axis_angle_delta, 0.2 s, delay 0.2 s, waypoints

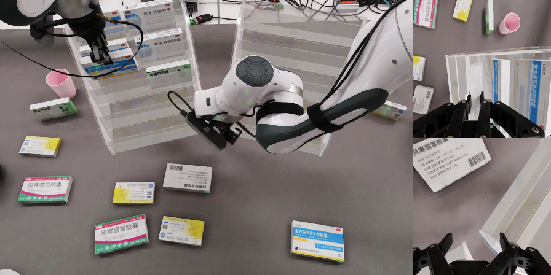R 451 16 54, 22 27 -94, 58 74 35, 88. L 519 266 291, 19 3 -98, 96 22 19, 19. Camera -23 2 799, 52 3 -86, 0 -100 -4

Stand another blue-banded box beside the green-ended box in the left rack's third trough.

right position: -0.1 0.1 -1.0; rotation: -0.22 0.96 0.15 0.6; gripper: 8.9
left position: 0.7 -0.1 0.2; rotation: 0.74 -0.12 0.66 1.3; gripper: 1.8
